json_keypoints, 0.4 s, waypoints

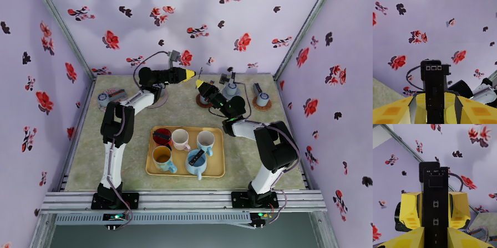R 411 -60 316, 61 72 33, 66 -22 -72, 19. L 441 -32 336, -8 -97 22, -67 22 71, 36. Camera -168 2 960, 51 -1 -86, -1 -100 1
{"right": {"points": [338.4, -147.4, 277.0, 398.3, -56.1, 330.6, 424.0, -64.8, 302.3]}, "left": {"points": [451.4, 84.8, 309.8, 422.3, -25.8, 355.8, 460.4, -37.9, 316.0]}}

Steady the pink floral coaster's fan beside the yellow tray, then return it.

{"right": {"points": [338.4, -147.4, 277.0, 404.6, -58.2, 323.6, 417.7, -62.7, 309.2]}, "left": {"points": [451.4, 102.8, 301.7, 421.9, -7.9, 347.4, 459.4, -20.2, 306.2]}}
